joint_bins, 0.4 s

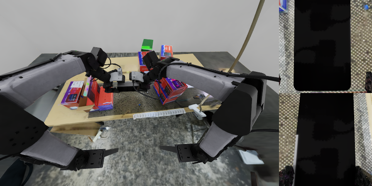R joints 32 114 96 -43 -24 -56, 382 9 131, 16 58 -80, 98 0 20, 69. L joints -16 106 92 -58 24 75, 382 130 142, 15 -47 -87, -98 4 -19, 93. Camera 55 15 546, 54 -4 -84, -5 -100 2

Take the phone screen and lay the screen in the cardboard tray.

128 128 128 128 128 128 149 126 131 124 136 127 126 255
